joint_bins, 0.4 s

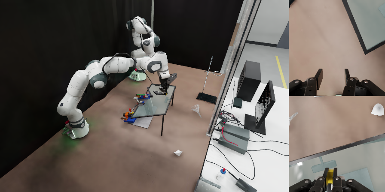R joints 24 33 27 -72 -24 108 59, 570 -39 324, 19 1 -98, -14 -99 -3, 12. L joints -29 -20 -19 -135 12 106 -24, 318 281 316, 11 32 -94, -44 -83 -34, 46. Camera 954 -1103 1122, -39 70 -60, 88 48 0

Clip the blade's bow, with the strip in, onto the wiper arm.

124 122 125 122 141 127 153 0 118 143 109 145 148 113 124 132
